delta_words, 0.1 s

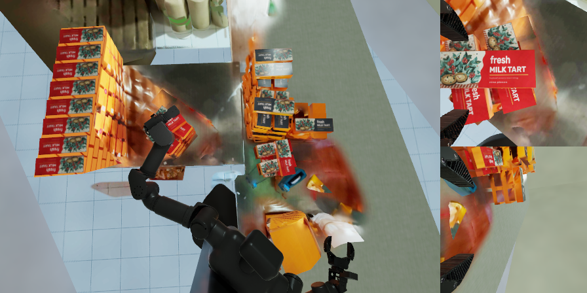R 675 1263 -314, 28 24 93, 95 4 -30, 105. L -325 1199 306, -6 99 14, 61 15 -78, 105. Camera 1615, 0 99 16, 100 0 0

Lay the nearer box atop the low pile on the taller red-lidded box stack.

L right 1 near 2 tipaway 0 close 1
